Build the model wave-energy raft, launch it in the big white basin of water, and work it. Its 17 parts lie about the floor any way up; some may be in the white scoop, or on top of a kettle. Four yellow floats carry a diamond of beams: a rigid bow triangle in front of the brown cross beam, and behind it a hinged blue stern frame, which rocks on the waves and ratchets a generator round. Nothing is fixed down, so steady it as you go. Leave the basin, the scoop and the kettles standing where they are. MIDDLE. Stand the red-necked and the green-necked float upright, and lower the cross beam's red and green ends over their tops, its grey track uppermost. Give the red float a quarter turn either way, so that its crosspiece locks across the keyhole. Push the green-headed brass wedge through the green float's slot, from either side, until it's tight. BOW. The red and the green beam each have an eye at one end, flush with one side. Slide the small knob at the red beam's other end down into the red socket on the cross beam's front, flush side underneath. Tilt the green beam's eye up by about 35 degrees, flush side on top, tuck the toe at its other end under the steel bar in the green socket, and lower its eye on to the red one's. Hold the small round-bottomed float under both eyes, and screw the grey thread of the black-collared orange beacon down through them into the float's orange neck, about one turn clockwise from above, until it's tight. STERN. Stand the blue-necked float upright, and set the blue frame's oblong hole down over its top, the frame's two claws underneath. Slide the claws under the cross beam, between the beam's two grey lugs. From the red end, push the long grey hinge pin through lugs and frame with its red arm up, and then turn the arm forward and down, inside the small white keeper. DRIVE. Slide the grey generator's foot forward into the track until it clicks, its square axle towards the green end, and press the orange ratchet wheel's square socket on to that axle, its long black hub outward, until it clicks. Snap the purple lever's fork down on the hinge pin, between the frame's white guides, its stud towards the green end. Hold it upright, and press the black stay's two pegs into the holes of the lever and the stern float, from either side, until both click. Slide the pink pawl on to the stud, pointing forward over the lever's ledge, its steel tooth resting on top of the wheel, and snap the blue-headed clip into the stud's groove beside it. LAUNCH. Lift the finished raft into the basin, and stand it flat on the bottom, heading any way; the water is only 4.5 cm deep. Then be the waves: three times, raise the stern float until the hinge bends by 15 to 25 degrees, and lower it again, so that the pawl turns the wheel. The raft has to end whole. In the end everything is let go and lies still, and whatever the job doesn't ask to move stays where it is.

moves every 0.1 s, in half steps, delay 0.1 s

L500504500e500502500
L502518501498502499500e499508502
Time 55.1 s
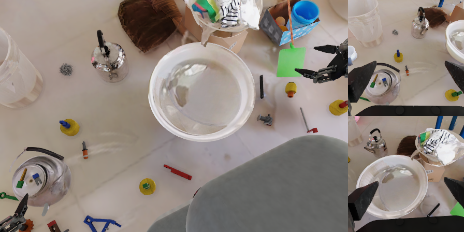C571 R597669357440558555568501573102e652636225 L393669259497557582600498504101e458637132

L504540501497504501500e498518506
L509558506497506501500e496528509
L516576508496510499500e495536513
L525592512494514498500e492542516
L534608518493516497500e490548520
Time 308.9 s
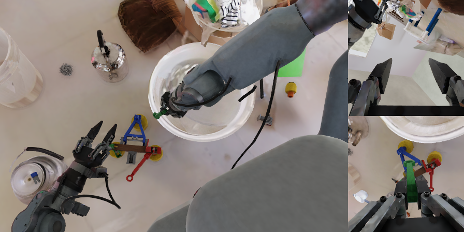C571 R488708324461592509570535438012e577572335 L456672305543519588414539533058e422634151

L516540487499522553500e478474513
L511536489500520549500e480474514
L506532491501518548500e482476514
L503528493501518546500e482480512
L500524494503518542500e484482513
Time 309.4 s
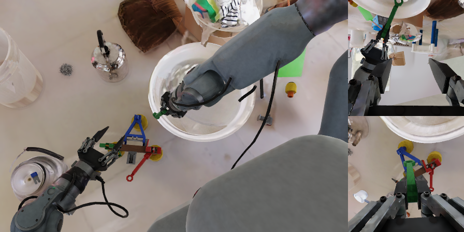C571 R488708324461592509570535438012e577572335 L459682303545538581412502548058e417628154

L497520497503516537500e484484513
L496516499504514534500e487486512
L496512500504512529500e489488511
L496510500503512525500e489490511
L496508500503510520500e490490509
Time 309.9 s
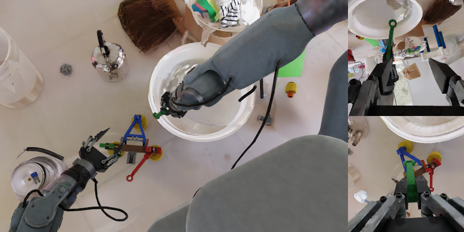C571 R488708324461592509570535438012e577572335 L457688302541550576425472560058e414624157

L497506501502506516500e493492506
L499502502502504511500e496496505
L499500502502504507500e497498503
L499498502e499498502
hold
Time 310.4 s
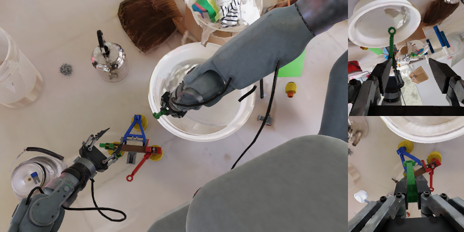C571 R488708324461592509570535438012e577572335 L457689302540553575430465562058e412623159

hold
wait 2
R500504496496502499490e501504503
R501512486488506497490e506520511
R501524470474512494490e513542522
R499534452462520492490e520566531
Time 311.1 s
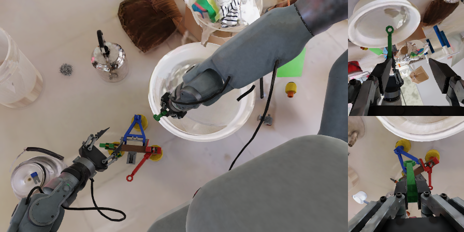C571 R489710321464593502568528432012e579577338 L457689302540553575430464562058e412623159

R496536438450526491490e527588536
R496532423437530490490e536604535
R491520419428534491490e544616530
R487502418419538492490e552628520
R484482425412540494490e561634509
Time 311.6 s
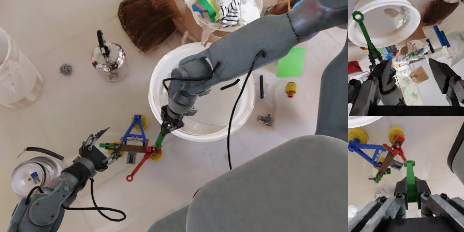C571 R488715301467585458546475415012e589601344 L457689302540553575430464562058e412623159

R483462446409542497490e568632497
R483444476406546500490e574628482
R488434515406548504490e580618467
R499430553410550510490e580606456
R517434588417550515490e581590448
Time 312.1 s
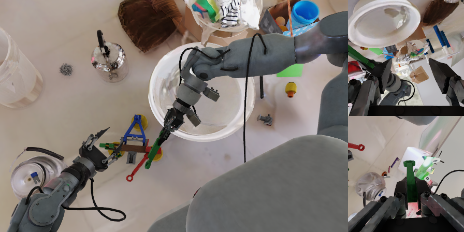C571 R485697297441530425520415451012e607630339 L457689302540553575430464562058e412623159

R538444616425550516490e578574443
R556456631436550516490e572556442
R570466635448548518490e564540446
R579478623459542516490e554530450
R576488603469534514490e542520458
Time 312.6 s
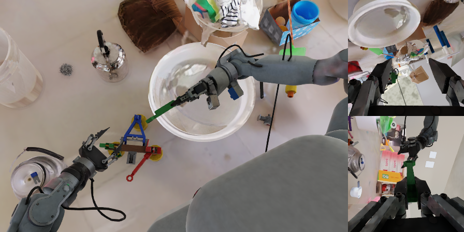C571 R497685326416485449523403492012e623643328 L457689302540553575430464562058e412623159

R564492579477526510490e529512470
R540498546487514506490e517506483
R517500517495506502490e507504492
R503498503
R500498500
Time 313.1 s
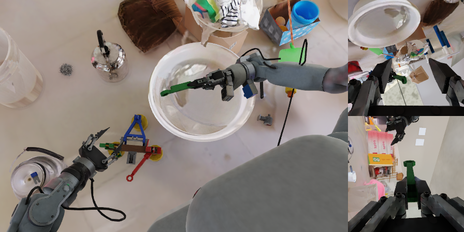C571 R508683340410473466528404501012e628647321 L457689302540553575430464562058e412623159

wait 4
R490502494499502502490e498506499
R463510479495510507490e495526491
R432520460487520512490e488552480
R410528445476528512490e485576466
R405536448465538508490e487586450
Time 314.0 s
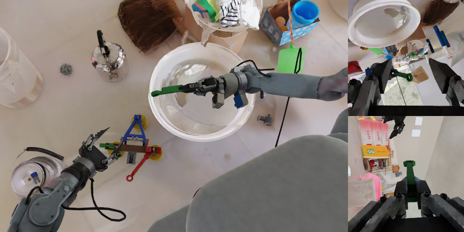C571 R496687336408466482534406504012e627655317 L457689302540553575430464562058e412623159

R413544459455544504490e491590434
R429556468448544497490e495586425
R449564478448540490490e500570423
R469558479455530489490e502552434
R485538483471518493490e502530456
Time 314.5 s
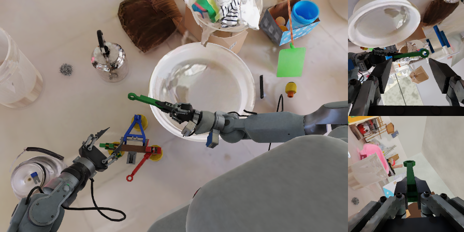C571 R480702332408474530535411529012e626672303 L457689302540553575430464562058e412623159

R495512490488506497490e501512481
hold
hold
hold
hold
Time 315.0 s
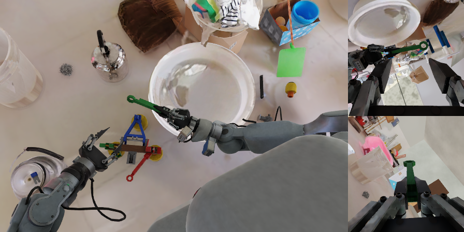C571 R480704330409477534535412532012e626675299 L457689302540553575430464562058e412623159

Le501500498
L504498501500498496500e501500498
L508492501501498492500e501502498
L510488502500498489500e501502498
L514484503501496487500e501502498
L515482506500494483500e500504500
L519478505500494478500e500504500
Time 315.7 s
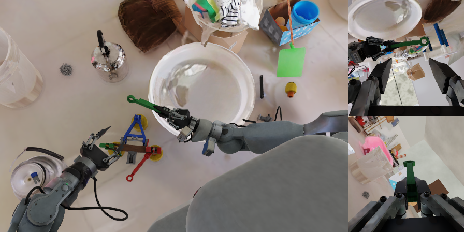C571 R480704330409477534535412532012e626675299 L460686303543549576425473560058e412623159

L520474508501494477500e500504500
L520468510501492475500e500506500
L519464512500492472500e500506500
L519460512500492468500e500506500
L518458514500490466500e500506500
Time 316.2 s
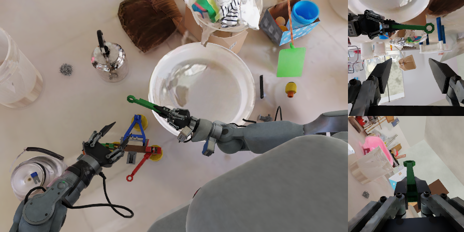C571 R480704330409477534535412532012e626675299 L464678305548539579417491555058e412624159

L514458514499488465500e500506500
L513454516499488463500e500508500
L509452516498488461500e500508500
L504450517497488458500e500508500
L499450519498486456500e500508500
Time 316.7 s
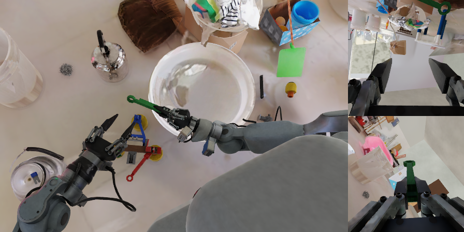C571 R480704330409477534535412532012e626675299 L468666309550524583414523545058e412626159

L495452519498486456500e500508500
L491454518496486455500e502508501
L484454519495484453500e502508501
L481458521496484451500e502508501
L477464519493484452500e500508500
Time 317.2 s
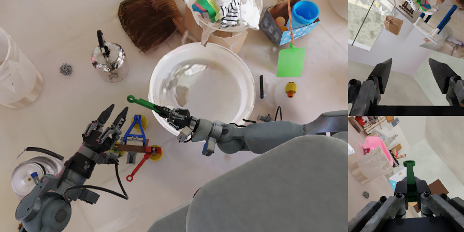C571 R480704330409477534535412532012e626675299 L464653315544505590429563531058e412628160

L474468518491484451500e502508501
L470470516492484450500e502508501
L467478517490484449500e501508503
L466486517487484450500e499510502
L466492515487484450500e501510503
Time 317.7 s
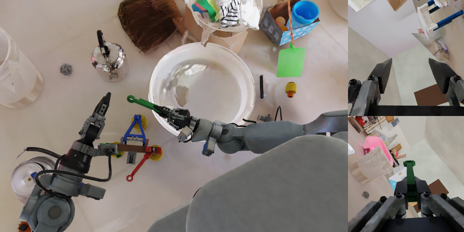C571 R480704330409477534535412532012e626675299 L456647319530498595463592514058e412630160

L466498515488484448500e499510502
L469506514485486449500e499510504
L472512511485488449500e499508504
L473514509485488449500e499508502
L476522508483488450500e501510503
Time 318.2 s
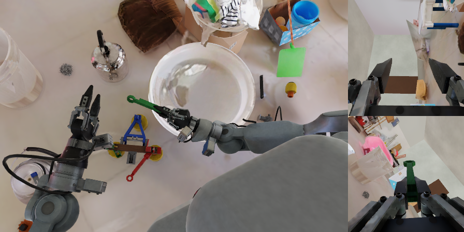C571 R480704330409477534535412532012e626675299 L448648322518499598505600500058e412631161

L483526506483488450500e501510503
L488528504483488450500e499510504
L493532502482490452500e499508504
L497532501482492452500e499508504
L502534501482494452500e499508504
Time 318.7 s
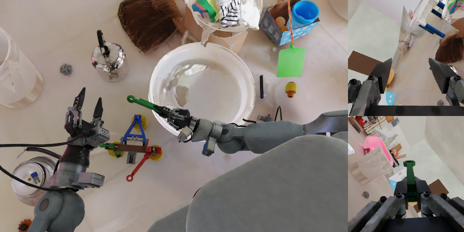C571 R480704330409477534535412532012e626675299 L444657324510511599554583485058e411633162

L507534498483494455500e499508504
L510534497483494457500e499508504
L517534496482496459500e499508504
L519530495484496459500e500508504
L522528494485496462500e501508503
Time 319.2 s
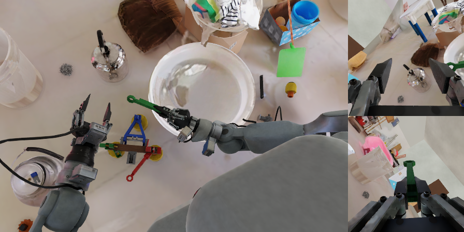C571 R480704330409477534535412532012e626675299 L448667323513522597583552477058e411635163

L524526492484498464500e499508502
L527522491486498464500e499506504
L526518493487498467500e499506504
L528518494486498469500e499506504
L526516493488500471500e499506504
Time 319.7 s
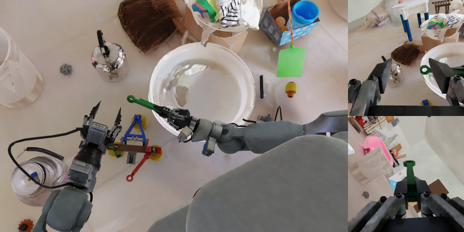C571 R480704330409477534535412532012e626675299 L454672321519529594594522474058e411636164

L526512493489500472500e499504502
L522510494490500477500e499504502
L520508493491500479500e502504501
L519506495494500483500e502504501
L517506496495500485500e499504502
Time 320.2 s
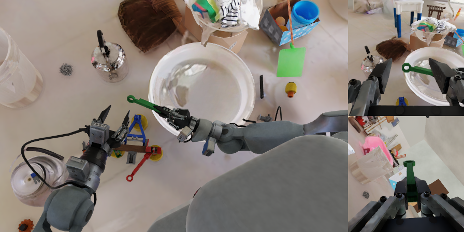C571 R480704330409477534535412532012e626675299 L460675319526533591596499473058e410637165

L514502497494500487500e499504502
L508500497497500492500e500504500
L505500498e500502500
Le500502500
hold
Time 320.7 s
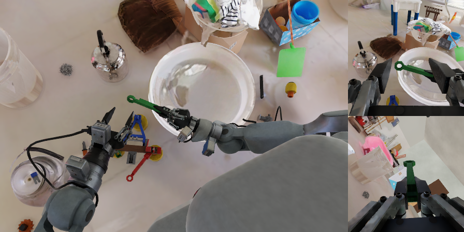C571 R480704330409477534535412532012e626675299 L463676318529533590596490473058e411637165

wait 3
L497502503499498497500e500504500
L488508504495494491500e502508501
L476516506491488484500e505514498
L464524510489482479500e510522497
L461532511486480471500e511530500
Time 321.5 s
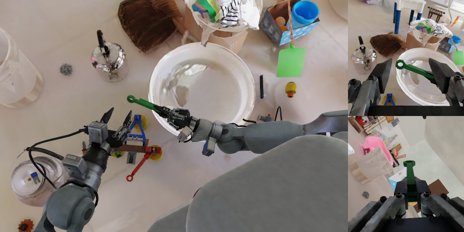C571 R480704330409477534535412532012e626675299 L460678319526534590596481480058e411640165

L462538509482478465500e513536501
L465544508479476462500e514540503
L476544508480478458500e515544506
L488546508479482455500e515546510
L497546507478484453500e516548513
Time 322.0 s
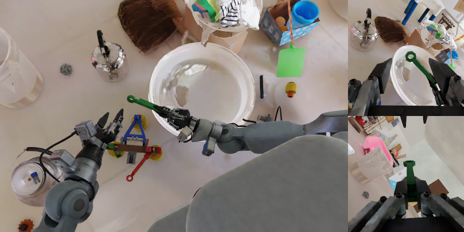C571 R480704330409477534535412532012e626675299 L454689321523543587582443506058e415650166

L510538508480486453500e515546517
L521532506481490456500e514544518
L532526506483496457500e514542520
L534518507484498459500e511538521
L533512509486498464500e509532521
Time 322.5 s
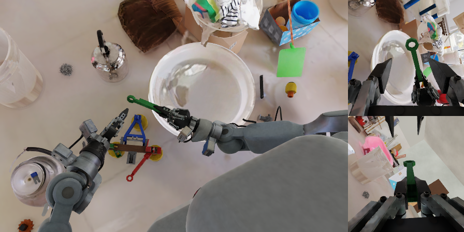C571 R480704330409477534535412532012e626675299 L461696322536546582551417524058e419660170

L531506508489500472500e508526518
L525504503493502480500e508520514
L512502503496502488500e504512506
L504502501e501504503
hold
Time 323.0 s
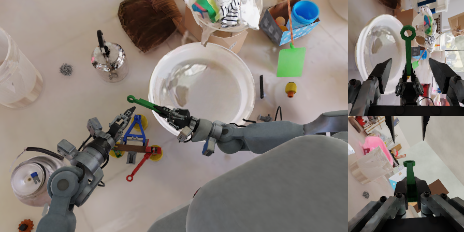C571 R480704330409477534535412532012e626675299 L467696323543544579537412528058e420665173

hold
hold
hold
L505508509500500500483
L510512519500500500483
L513514522500498500488
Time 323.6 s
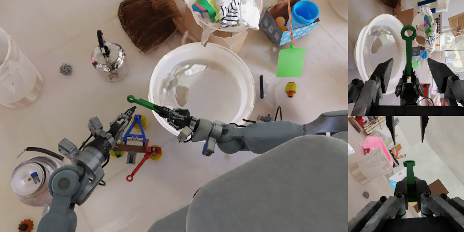C571 R480704330409477534535412532012e626675299 L468698324544544579537412528046e420667174

L511512521501498498500e493510523
L508508514e487496516
L506510513498500499487
L507510516498500499487
L509508516500500500491
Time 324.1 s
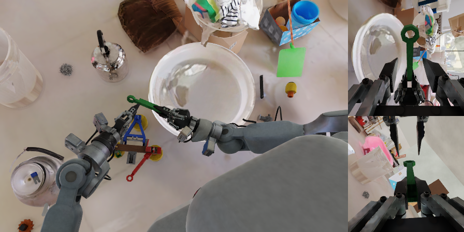C571 R480704330409477534535412532012e626675299 L470700328544544579536411529036e420669179

L507508516
L508508514
L504508512e495502513
L503506510e491496512
L503506510
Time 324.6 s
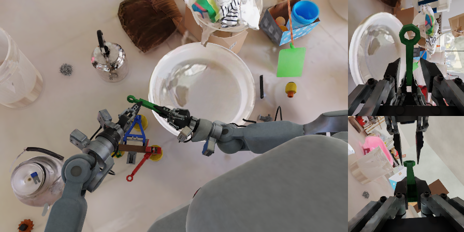C571 R480704330409477534535412532012e626675299 L472702331544544579536411529031e421673182

L503504508
L503506510
L501506509
L501506509
L502504507
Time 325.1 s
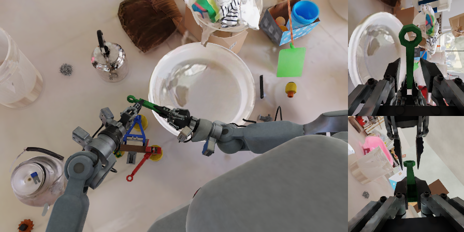C571 R480704330409477534535412532012e626675299 L473703333544544579536411529031e421674185

L503504508
L503504510
L503506510
L501506509e494498509
L502506507e494498510
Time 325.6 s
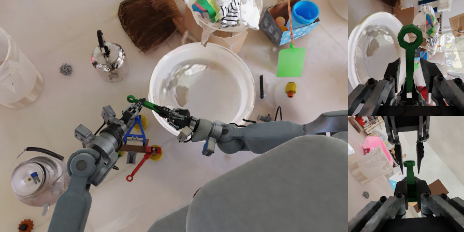C571 R480704330409477534535412532012e626675299 L474704335544543579536411529031e422676187

L502504507
L500502504500500500469
L499500502500498500469
L497500501500498500480
L498500499500500500489
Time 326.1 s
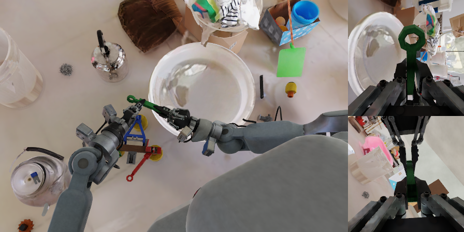C571 R480704330409477534535412532012e626675299 L475705336543544579536411529011e421676188

L498500499500500500489
L500500500500500500489
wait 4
R500500500500500500514
R500500500500500500511
R500500500500500500509
hold
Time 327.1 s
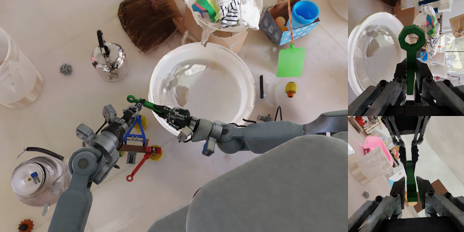C571 R480704330409477534535412532020e626675299 L475705336543544579536411529011e421676188

hold
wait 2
R520506493
R535510488
R539512483
R530508484
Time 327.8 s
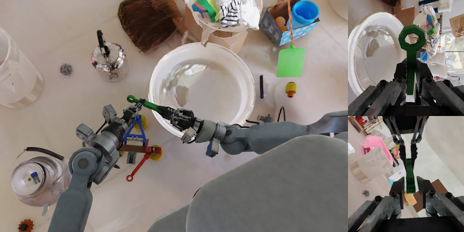C571 R485705329409477534535412532021e629673298 L475705336543544579536411529011e421676188

R522506487
R519504490499500502520
R516504491499500502520
R514506492500500500514
R509504495
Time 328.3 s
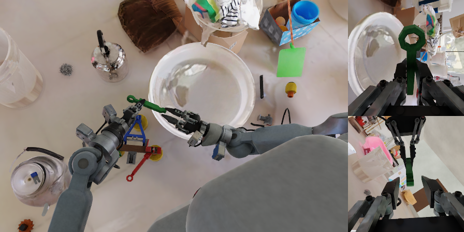C571 R489706327409476534535412532040e631671297 L475705336543544579536411529011e421676188

R506502496500500500520
R509502495500500500519
R510502495500500500514
R510502495
R509500495
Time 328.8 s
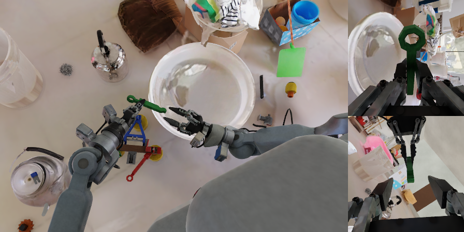C571 R491707327409477535535412532059e632671297 L475705336543544579536411529011e421676188

R505500493
R501500496
hold
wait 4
L494498500503500503490e494492498
L481492499509500510490e478474491
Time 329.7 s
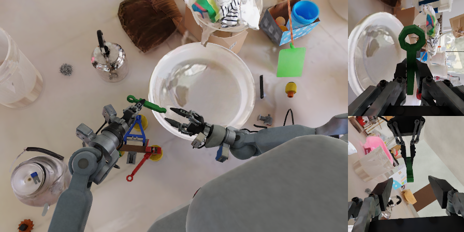C571 R492707326409476534535412532059e633670296 L474705336543544579536411529011e420674187

L470484495519502518490e459448484
L468474488525508525490e447424477
L473468475529514531490e443406476
L484462464530518533490e445396476
L499464452529524531490e453394477
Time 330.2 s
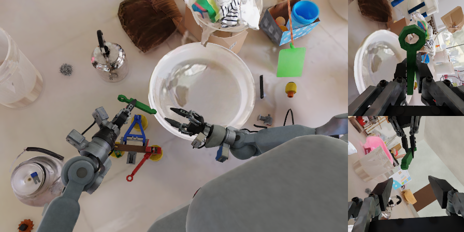C571 R492707326409476534535412532059e633670296 L466697332541534585558419505011e410657183

L510466446524526527490e464402482
L511478451518522520490e475420486
L513488466511516511490e486450492
L507498483502508505490e494480498
hold
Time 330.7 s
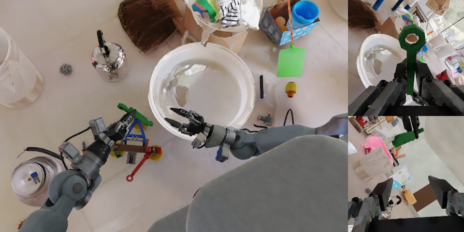C571 R492707326409476534535412532059e633670296 L468692323550529582568429484011e403640179

hold
hold
hold
L501496503504500501490e500502500
L498482510510502502490e498502506
L496460520520506504490e496500511
